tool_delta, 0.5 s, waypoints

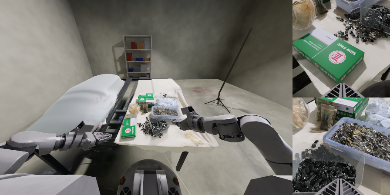R 197 462 446, -32 64 70, 91 0 42, 0. L -243 498 344, 51 65 56, 74 1 -67, 0. Base. Camera 621, 0 50 87, 100 0 0

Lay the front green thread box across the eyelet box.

R500500500500500500500 L500500500 B525497502
